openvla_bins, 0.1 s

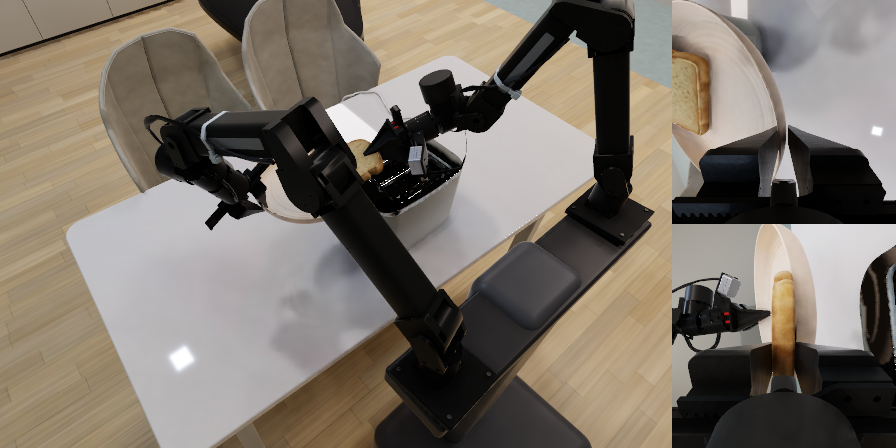R 68 -141 937, -89 44 6, 32 54 78, 15. L -145 -34 900, 41 31 86, -68 73 6, 8. Camera 911, -1 -63 -77

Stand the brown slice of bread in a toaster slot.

130 124 125 128 128 128 0 125 131 126 129 129 128 1
